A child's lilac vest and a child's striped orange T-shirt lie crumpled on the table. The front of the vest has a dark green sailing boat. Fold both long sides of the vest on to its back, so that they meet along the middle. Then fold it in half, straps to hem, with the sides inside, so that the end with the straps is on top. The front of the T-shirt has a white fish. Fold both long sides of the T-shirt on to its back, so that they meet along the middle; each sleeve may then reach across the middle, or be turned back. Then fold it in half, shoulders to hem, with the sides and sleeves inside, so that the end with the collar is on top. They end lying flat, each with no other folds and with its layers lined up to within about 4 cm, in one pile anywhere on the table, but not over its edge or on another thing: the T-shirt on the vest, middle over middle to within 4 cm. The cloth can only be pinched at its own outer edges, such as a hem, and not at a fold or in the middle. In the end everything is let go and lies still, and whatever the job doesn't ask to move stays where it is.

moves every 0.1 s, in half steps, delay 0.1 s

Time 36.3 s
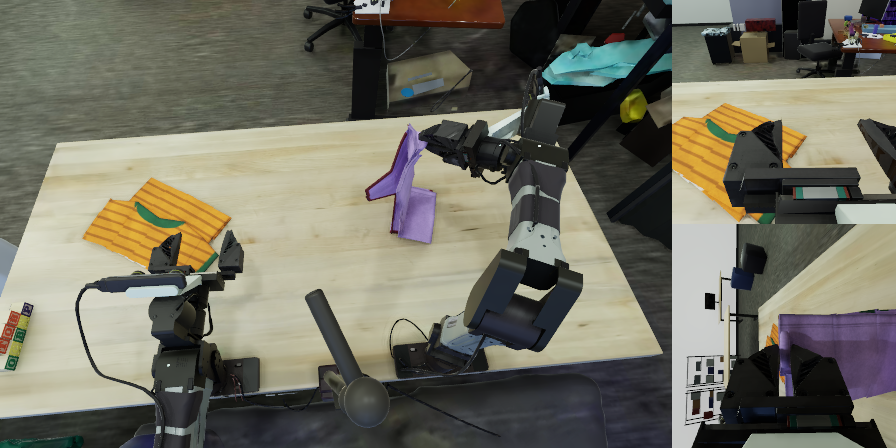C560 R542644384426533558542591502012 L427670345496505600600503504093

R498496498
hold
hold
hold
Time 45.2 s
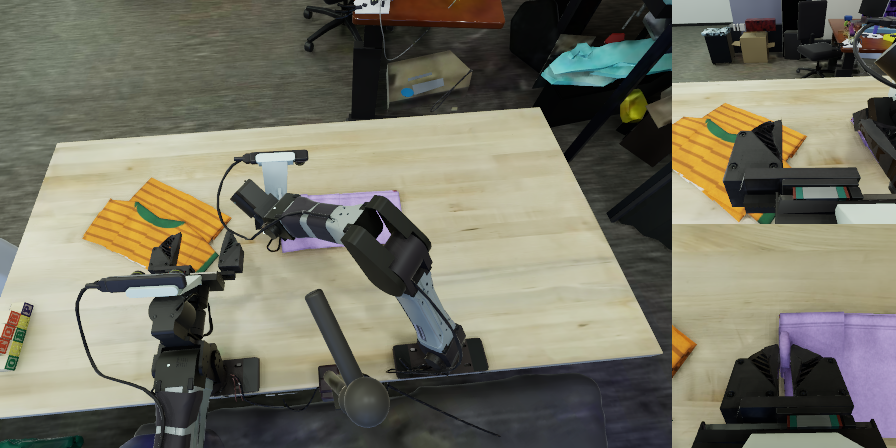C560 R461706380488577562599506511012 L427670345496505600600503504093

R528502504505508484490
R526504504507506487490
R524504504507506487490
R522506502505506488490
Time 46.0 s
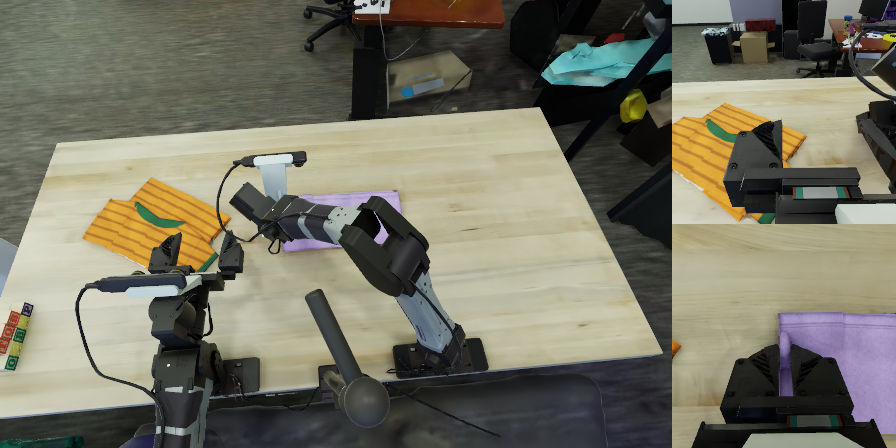C560 R464707380495576564600499508012 L427670345496505600600503504093

hold
hold
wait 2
R498498500500500502517 L515506515494514505493
R498498500500500502517 L529514531489528509493
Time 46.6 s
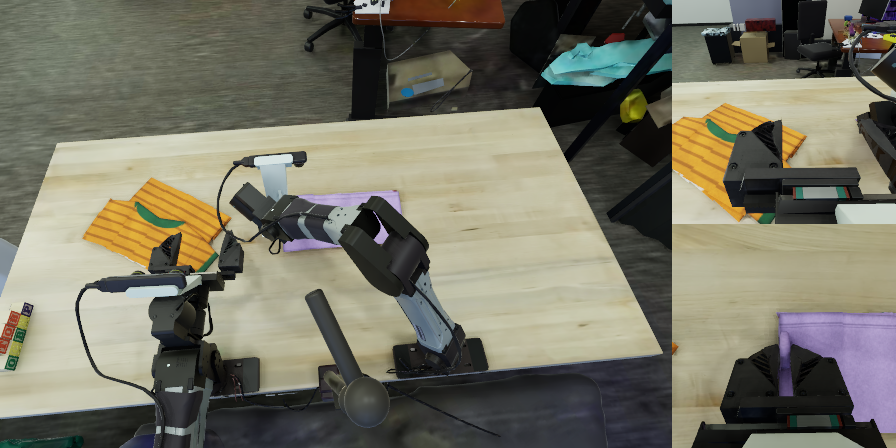C560 R464707380496576565600498508013 L427671345496505600600503504092

R499472486502500502526 L539514537487534513489
R498446472502500502512 L549490536497540514493
R497420460504500502506 L553456535509542515500
R499420468 L538436527519532512500
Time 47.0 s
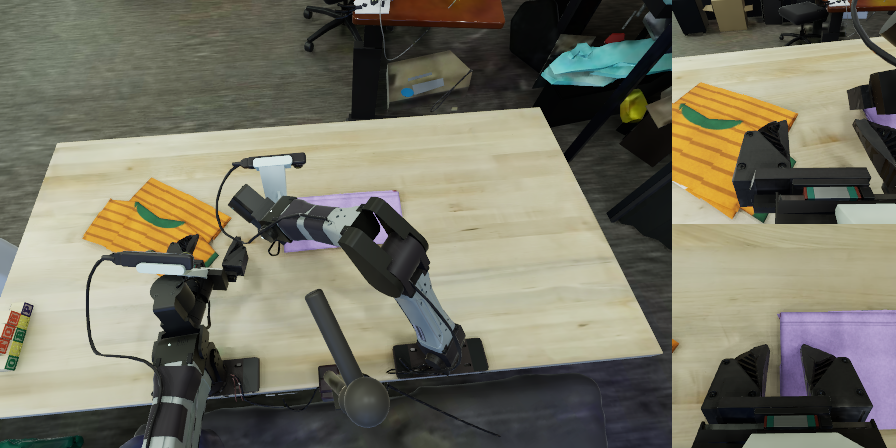C560 R464706378497577564600497508039 L431682349508523597599504491080

R521418492501514512500 L541444534515534513492
R547430512494530518500 L547460540509540515492
R567442516486542519500 L554474549500548518489
R578446521484548521500 L556482551498550518493
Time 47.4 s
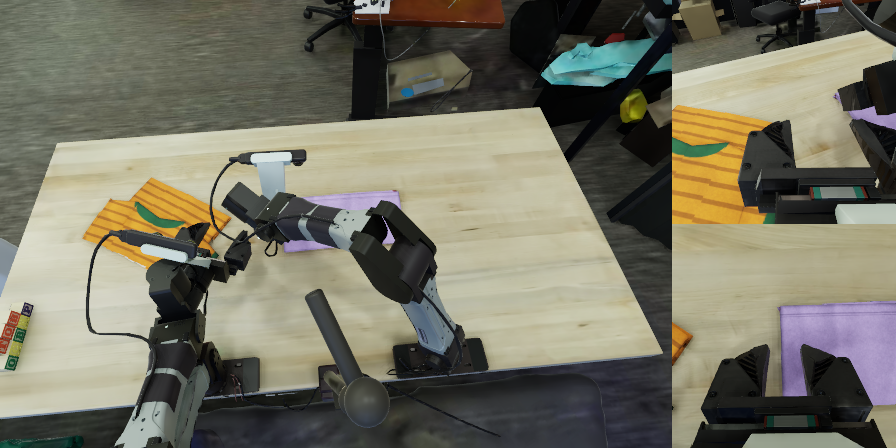C560 R466699375499577563600500502039 L436681354523526594596508475071

R579450517480548522500 L558478549500552518489
R576454507480546522500 L558476547502554518492
R572458502478546524500 L560484547498556518488
R570462500478546524500 L563500542492556517492
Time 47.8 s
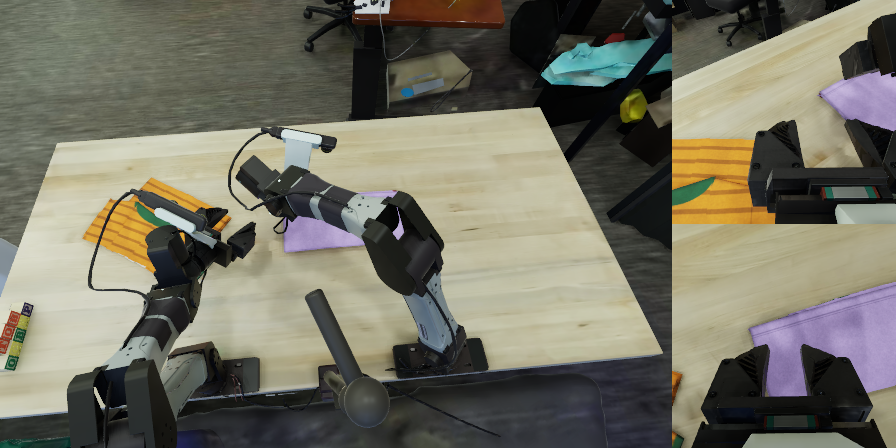C560 R477694381508582557597507476039 L442682363540535585588512453058

R570466500478546524500 L563514536486554517489
R570470500478546524500 L566522528483556517493
R570478498476546522500 L564528526481556514491
R569484496474546522500 L562530521479554514494
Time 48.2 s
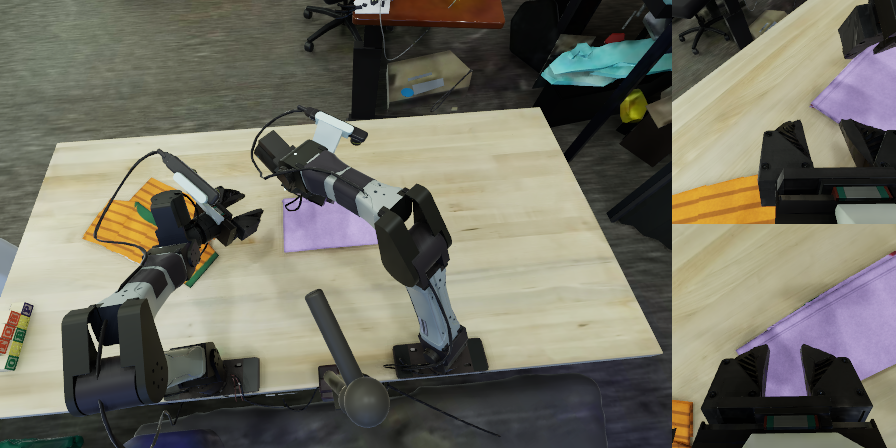C560 R488690384512587547587514452039 L449682373555544571573517433044

R567490496474546522500 L565534518475554514500
R567504494472544522500 L565534514473554514500
R567518492470544520500 L563534512473554512500
R565522492468544519500 L560538505471554512500
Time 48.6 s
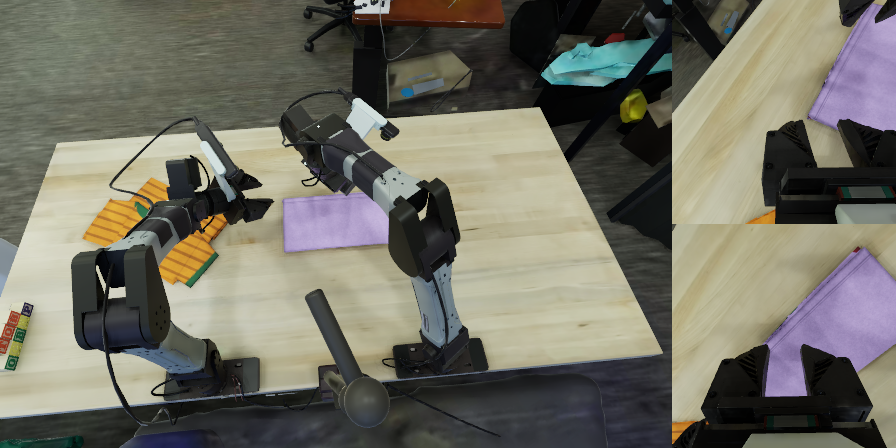C560 R499686388513592537571518432039 L457685382565555553553517417040

R563520493470544520500 L560540501469554511500
R561518493470544521500 L560538499467554511500
R561520491470544521500 L559538493465554511500
R559524491470544521500 L555538489463552511500
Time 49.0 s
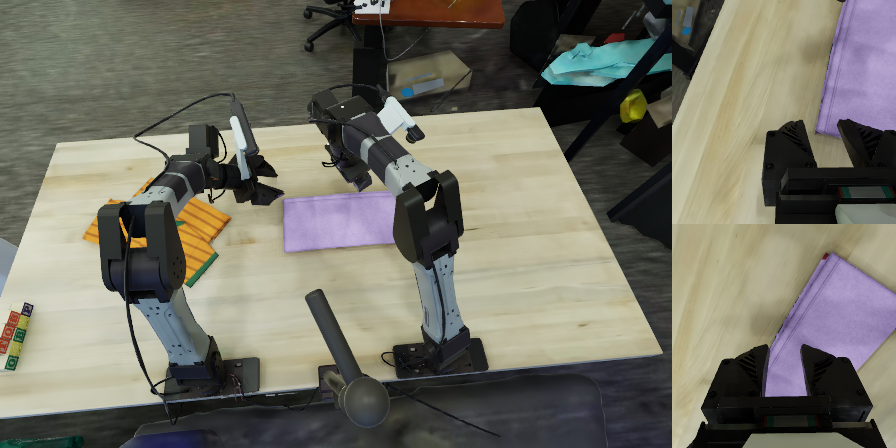C560 R510688391512596525551516415039 L464689391569565531530514406040

R555526489470544521500 L544562476465542507500
R551526486470542521500 L531584465467532505500
R534520483476532518500 L518580451470522503500
R534522483476532518500 L509552461476514502500
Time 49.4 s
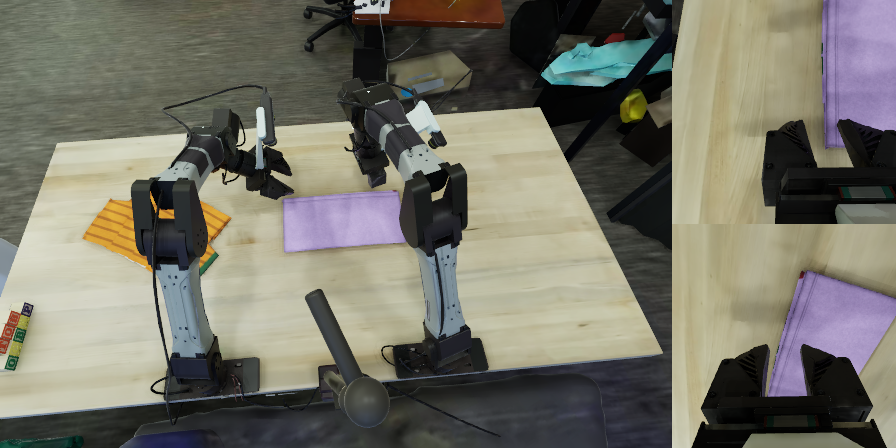C560 R519690394509599515531511406039 L470695395570570514512508401040

R533522485476532518500 L509520471484508499500
R525520486479526516500 L510500477490506497500
R519528484481520514500 L510500479490504497500
R508532477483512511500 L510500479490504497500
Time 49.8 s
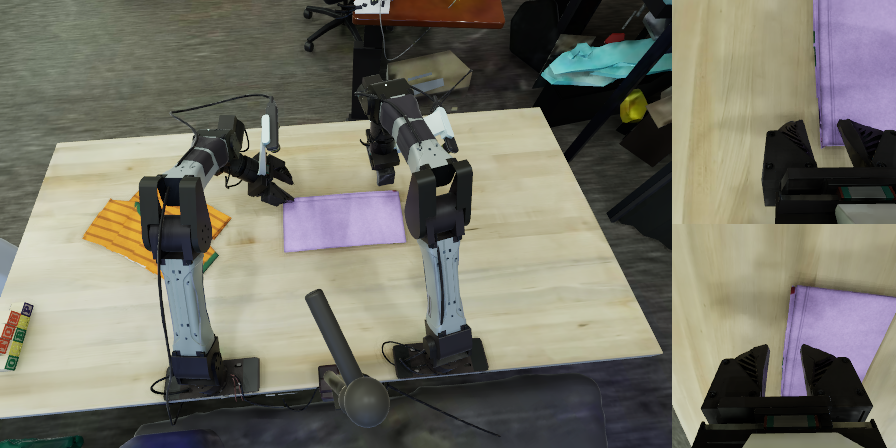C560 R526694396504600507513506401039 L470701392569572507507502400040

R500532476487508509500 L510500479488504497500
R500538476487506509500 L510500481490502497500
R498536480489504509500 L507502485492502497500
R499526488491504509500 L505506488492500497500
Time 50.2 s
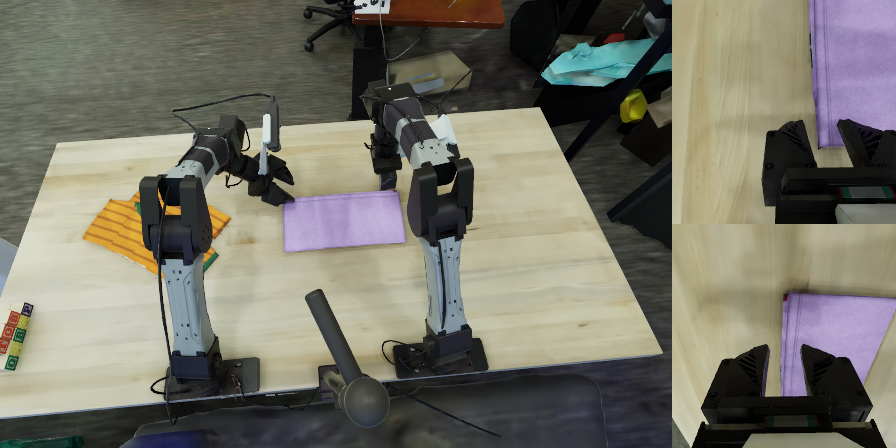C560 R528698394502600503509502400039 L471701391569572505506501400040

R501522490493504507500 L503506492494500495500
R503524488491504507500 L502506496
R503528484491504507500
R502524482489504507500
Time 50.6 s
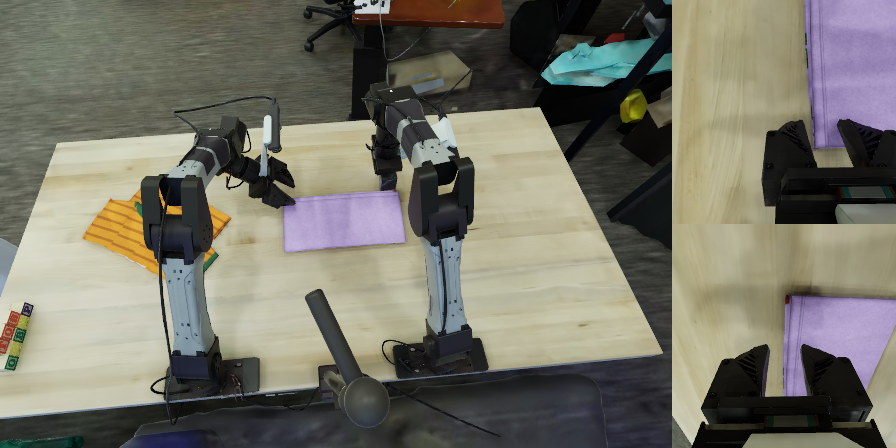C560 R528699395501600503507503400039 L471702390569572503506498400040

R500520482490502505500
R497514484492502505500
R497512484492502505500
R498512482492502505500
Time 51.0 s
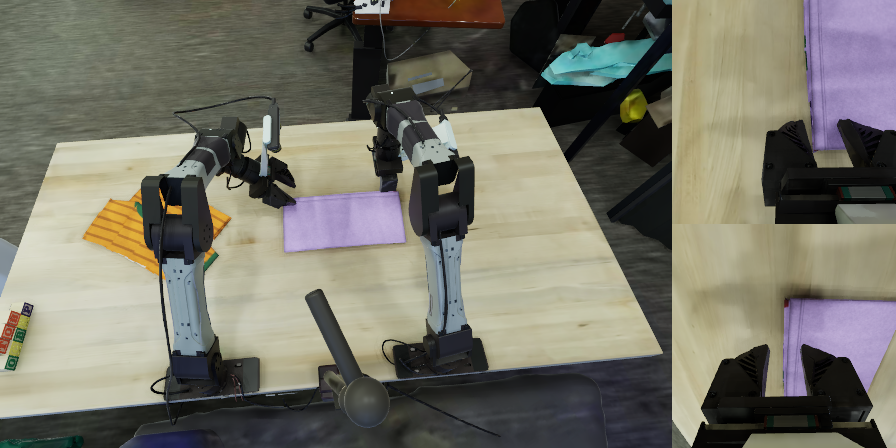C560 R528701395501600503506503400039 L472701390570571503506498400040

R498512482492500505500
R500512482492500505500
R499508486494500503500
R501504492
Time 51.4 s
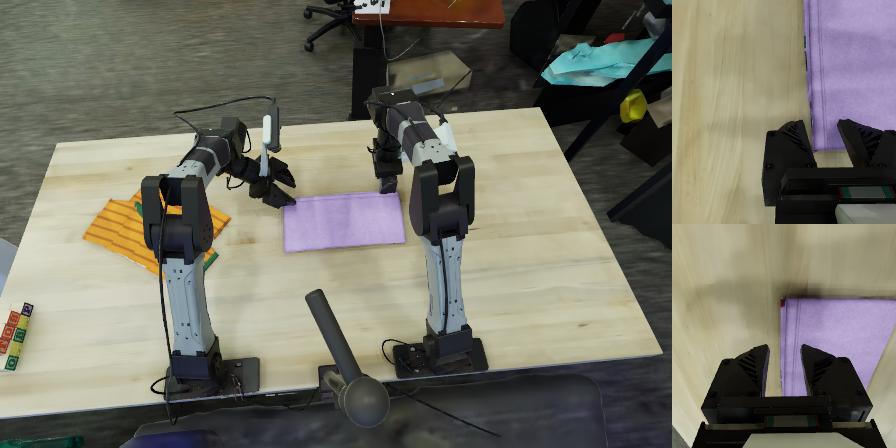C560 R528702394499600501506501400039 L472701390570571502506498400040

R501502494
R501500494
R501500494
hold
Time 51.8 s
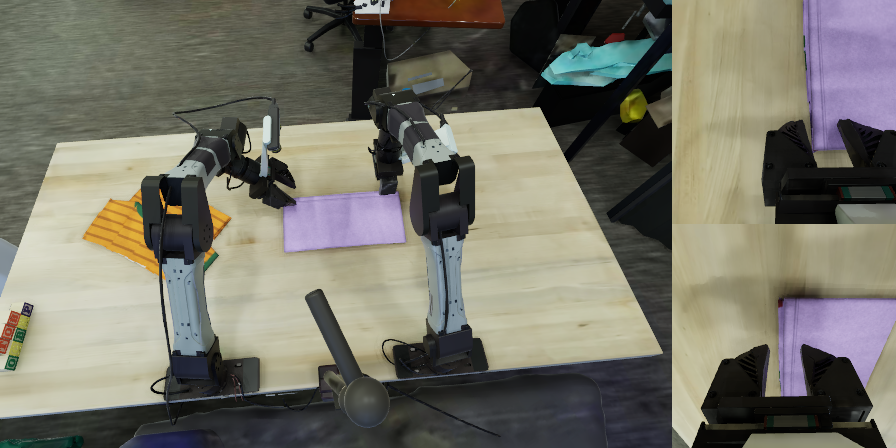C560 R528702394498600500505500400039 L472702390570571502506497400040

hold
hold
hold
hold
hold
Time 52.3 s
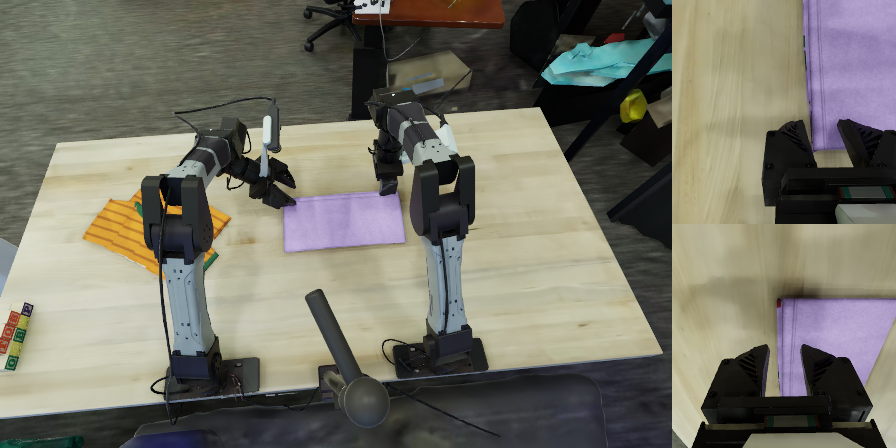C560 R528702393498600499505499400039 L472702390570571502506497400040

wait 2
R504514500500504500500 L504514496
R506524501500506500500 L508524495500498502500
R508530505502508500500 L510530495502496502500
R505518514506508501500 L510516505504496500500
R502512520510506501500 L509508513506496501500
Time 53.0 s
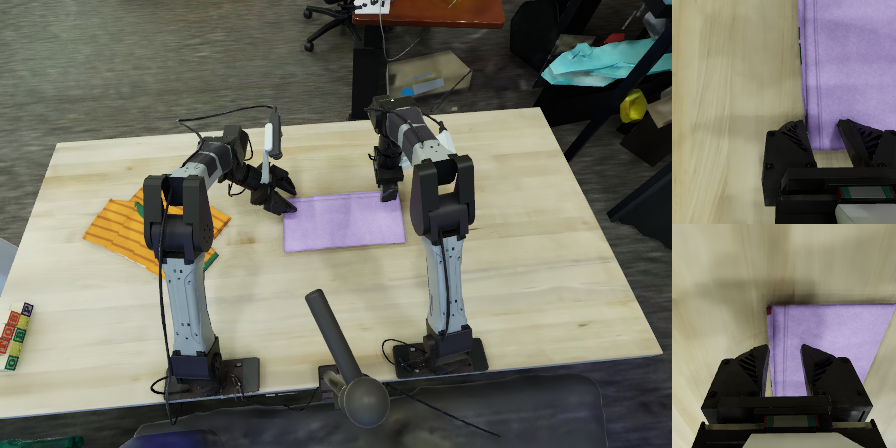C560 R529707390499600495505495400039 L472707387570571500506494400040

R500510522510506501500 L506500519508496501500
R500512520510506501500 L505506514508498501500
R500508522510506501500 L503512512506498503500
R500508522510504501500 L503512510506498503500
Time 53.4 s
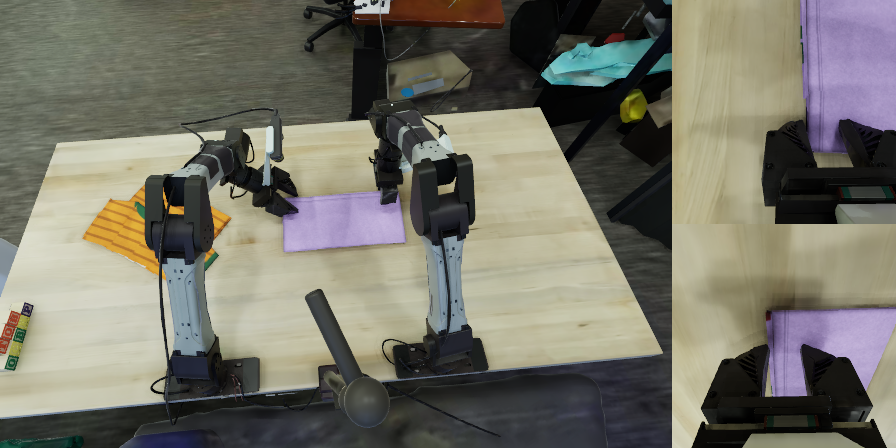C560 R529709390499600495504495400039 L473708387571571501507495400040

R500514522508504501500 L503516510506498505500
R500518520508504501500 L501522510506498505500
R500518520508504501500 L501520510505500506500
R500518520508504501500 L499520510505500508500
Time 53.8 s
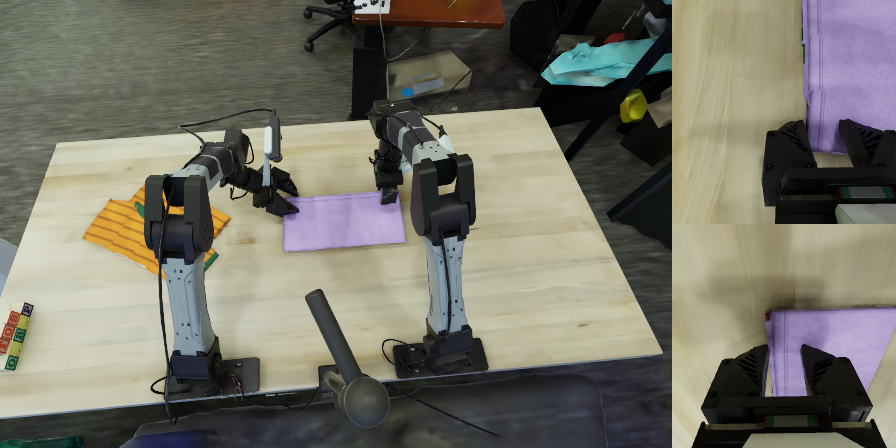C560 R529709390499600496504496400039 L473708388572569502507495400040

R500518520508504501462 L499520510505500508461
R500518520506504501462 L499520510505500508461
R502522520506504501478 L499524506503500510481
R503520514504504500489 L498522498499500510489
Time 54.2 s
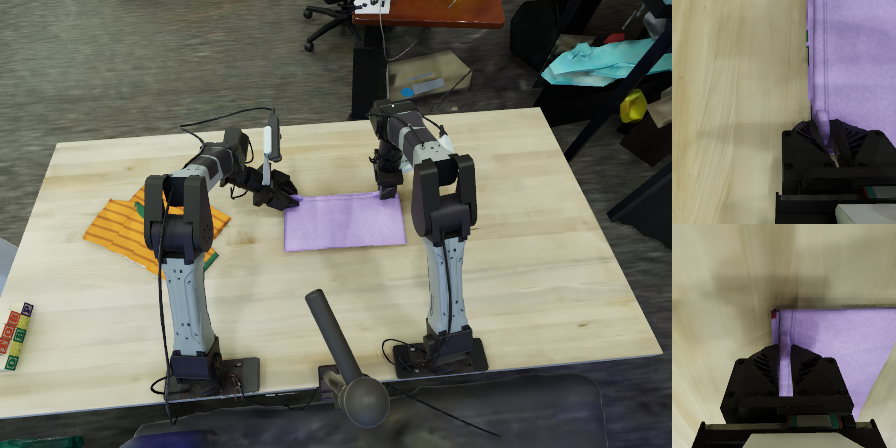C560 R529709391498600498504498400012 L473708389573568504508498400012

R503520514504504500489 L498522498497500510490
R501518512502504500489 L498522498497500510490
R501518510 L498522498497500508490
R501518510 L496520498497500508490
R501518512 L498520498497500508490
R501518512 L498522498497500508490
R501518512 L496520498497498508490
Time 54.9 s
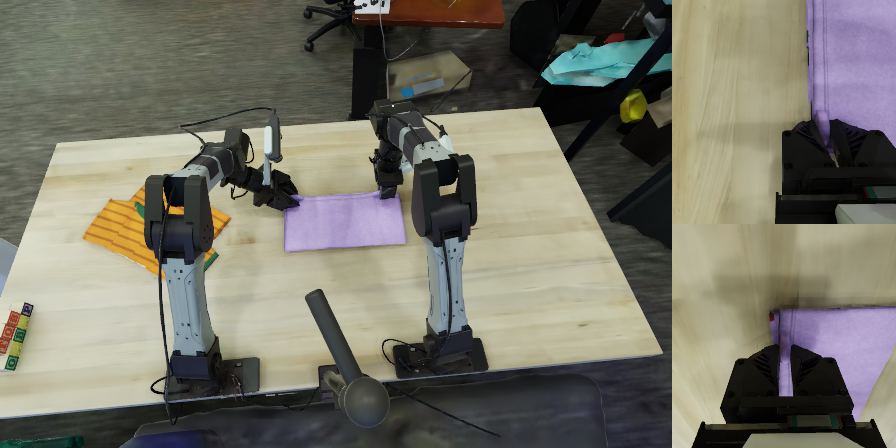C560 R529709391498600498504498400012 L473708389573569504507498400012

R501518512 L496522498497498510490
R501518512 L494520497497498508490
R501518512 L492520497497498508490
R501518512 L490520497497498508490
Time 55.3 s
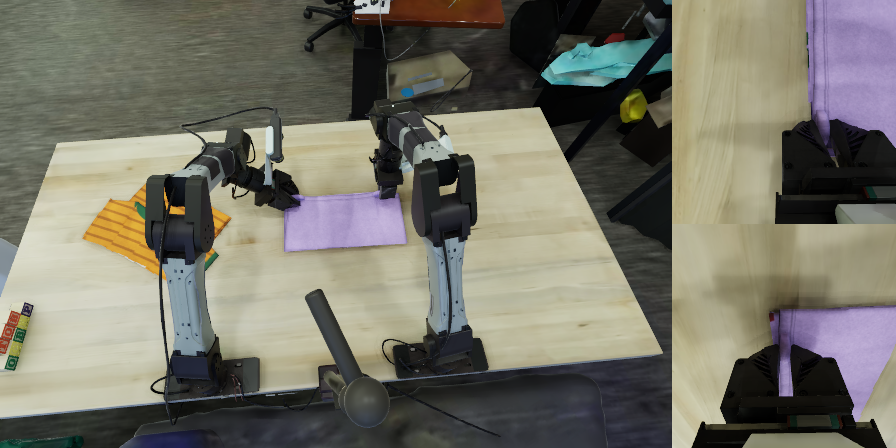C560 R529709391498600498504498400012 L474708389573569504507499400012

R501518512 L490520497497498508490
R496476520518500502490 L488480499511496511490
R490434527534496501490 L484438501527492512490
R485394535548494502490 L480396504541490514490
R482354545558492503490 L479356514551488512490
R475326554564488504490 L479322532560488507490
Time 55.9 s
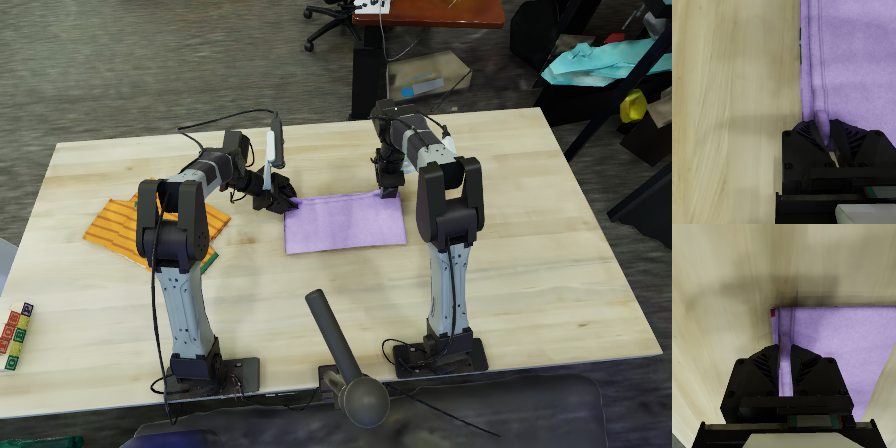C560 R529704391497600507504507400012 L472705386568573510508506401012

R480364546550490502490 L487352535550490500490
R480372542546490502490 L487354531548490500490
R478370544546488504490 L482358523546488502490
R470344550554484507490 L476340518550484504490
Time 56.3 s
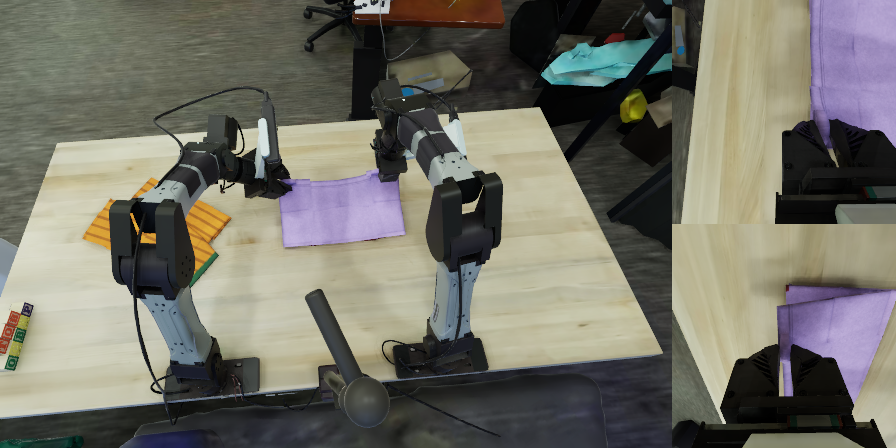C560 R526687395494596526508526404012 L470687388564571528512528405012

R474354548550486506490 L482356521546488502490
R469334552555486509490 L480342522548488502490
R465330551555486509490 L478344518548486502490
R470362544546488506490 L481372514538488501490
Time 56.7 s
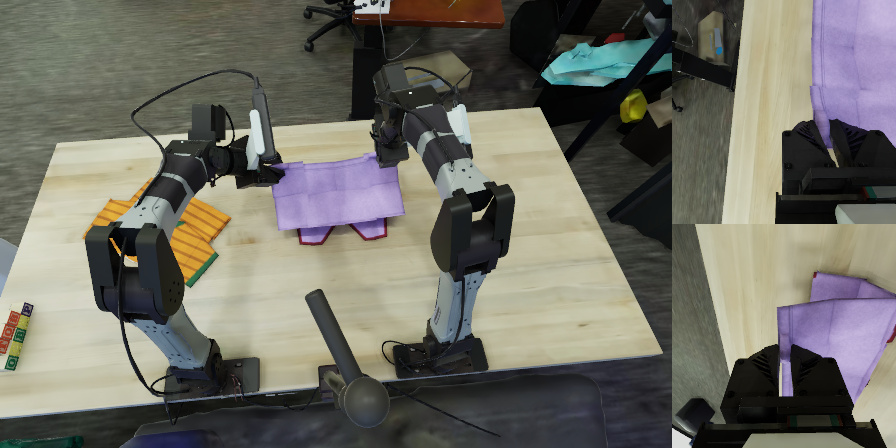C560 R524673399490591540513541410012 L467672389560568543515543411012

R464344545549486508490 L479346516546488502490
R462332545553484509490 L477330516550486502490
R469352537547488508490 L481350516544488502490
R463342537551486512490 L477332516548488502490
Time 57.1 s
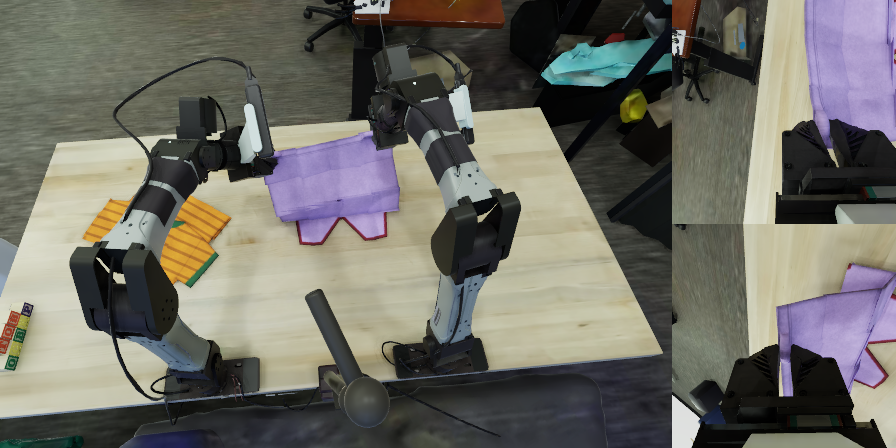C560 R520660404486584552517554418012 L465660390555564554517554418012

R459334537555484515490 L473322516552488504490
R463350535549486514490 L477346512544490502490
R457334536557484517490 L473338508546490504490
R464360527549488516490 L478366502538492503490
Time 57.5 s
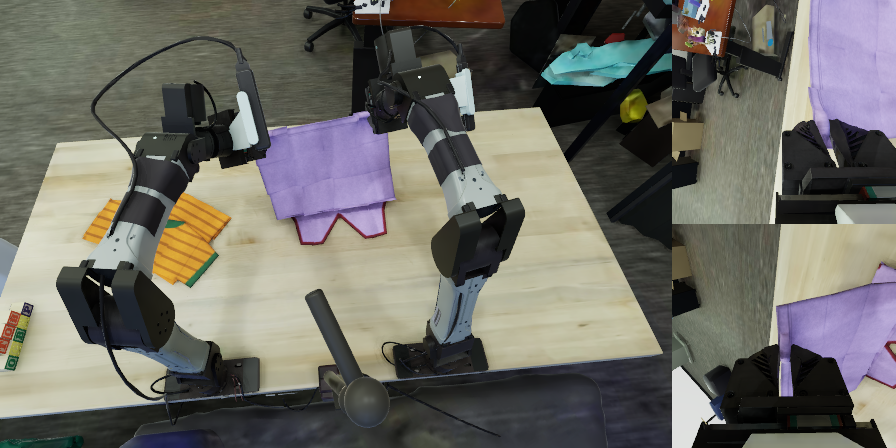C560 R517649408481576562518565426012 L462647392550558564519565427012

R457340530555486519490 L472352504540490505490
R462358523549488516490 L476374498536492503490
R455338528557484519490 L470354497542490506490
R462354521551486516490 L476374494536492503490
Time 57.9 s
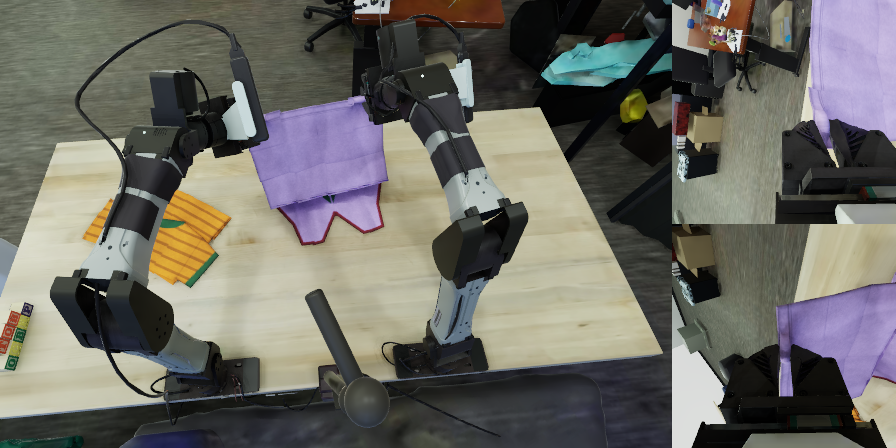C560 R514641412475568569518573434012 L460638394546554570519572433012

R456334526559484519490 L470350495542490506490
R464350519551488516490 L475366492538492505490
R456336522558486521490 L469354491541490508490
R465352513551488518490 L475376488536494505490
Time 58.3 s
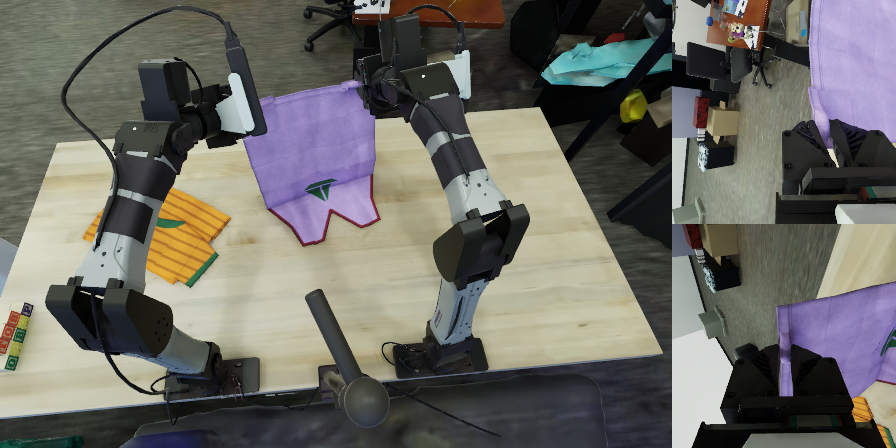C560 R510634416470558575517581444012 L458630395542550576519577439012

R456334516560484521490 L469360489542490506490
R465354509551486516490 L475376488538494503490
R459342512555486519490 L467358489540492505490
R465358507547488516490 L471366487538494503490
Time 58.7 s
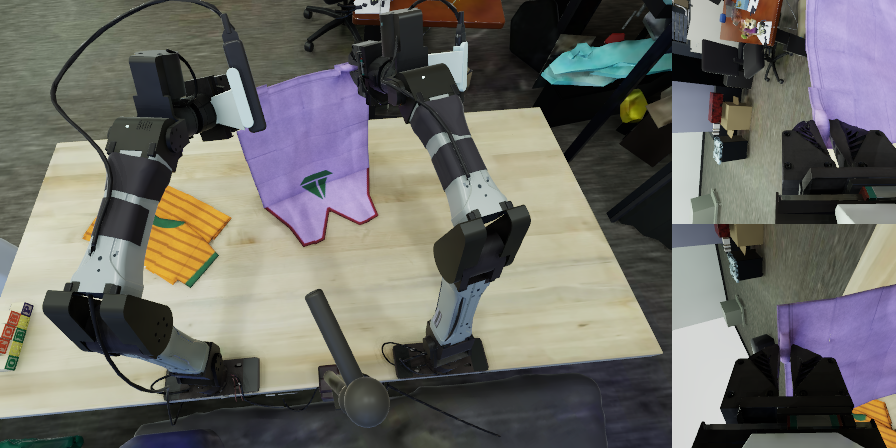C560 R507626419464547581514588455012 L456624396538546580517581445012

R457340512553488519490 L463350491540490503490
R463354509547490516490 L469380491532492503490
R452340518552488521490 L458372494530490505490
R444338525556486523490 L450370500528490504490
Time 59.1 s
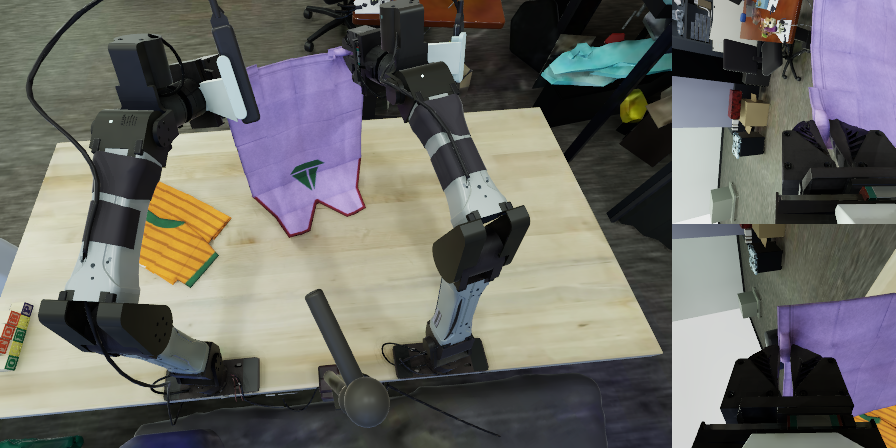C560 R503617421459536584512593465012 L453612396535539585517587453012

R450362522548488520490 L456392500524492504490
R444358521550486522490 L452396498524492504490
R440344521554486525490 L450396496524492506490
R451350514552488525490 L458402496522492504490
